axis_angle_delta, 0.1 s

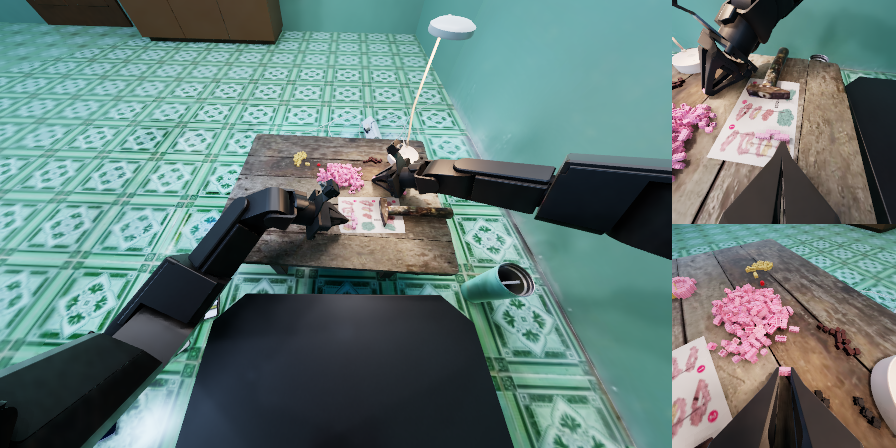R 627 -103 12, 47 67 -57, 82 -57 0, 13. L 462 1 38, 12 -86 -50, -99 -15 1, 0. Base. Camera 218 24 439, 50 -1 -86, 1 -100 1

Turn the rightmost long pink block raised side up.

right position: 0.0 0.1 0.0; rotation: 0.91 -0.28 0.32 0.4; gripper: 2.7
left position: 0.0 0.0 0.0; rotation: 0.13 0.92 0.38 0.1
base: 0.0 0.0 0.0
